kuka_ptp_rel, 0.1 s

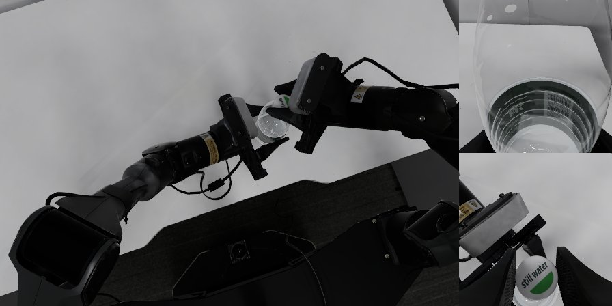R joints 20 68 -43 44 35 -63, 266 -122 247, 46 60 -66, 79 -61 -1, 30. L joints -46 120 -57 53 -46 -24, 261 -123 113, 11 -92 -37, -99 -12 1, 59. Camera 106 11 864, 17 -5 -98, -30 -95 0

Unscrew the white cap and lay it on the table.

R: PTP_REL {A1 -2.35, A2 2.31, A3 -1.94, A4 1.20, A5 5.04, A6 -5.71}
R: GRIP(0.0)
L: PTP_REL {A1 1.26, A2 1.21, A3 -2.54, A4 5.57, A5 -1.93, A6 -3.14}
L: GRIP(18.3)
